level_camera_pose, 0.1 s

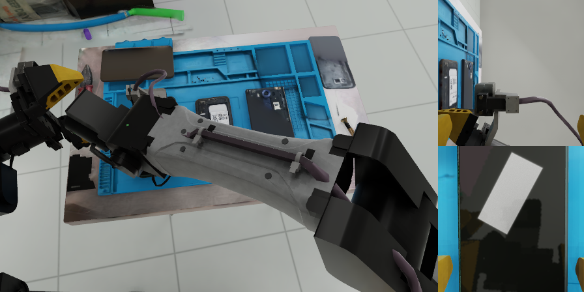R -121 532 229, -9 90 42, 99 5 11, 92. L -207 408 257, 85 0 53, -1 -100 2, 93. Camera 556, -1 92 40, 100 1 0
R470633307491590542599505511092 L448602314585500553499400502093

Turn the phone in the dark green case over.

R472636307496590542599499510094 L448602314585500553499400502094
